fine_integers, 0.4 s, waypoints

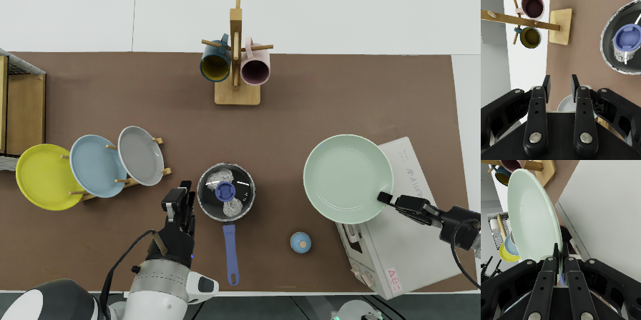R 434 -330 271, 38 69 -61, -30 -54 -79, 7. L 451 107 312, 75 -6 -66, -66 -10 -75, 32. Camera 451 0 864, 12 -1 -99, 0 -100 1
43404,-33021,27146,-21757,5614,-2781,678,45059,10683,31159,-18040,16811,-8756,3234

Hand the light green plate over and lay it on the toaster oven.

38093,-44651,26062,-21823,4157,-2026,35,46804,17332,29845,-22166,11689,-6574,3240
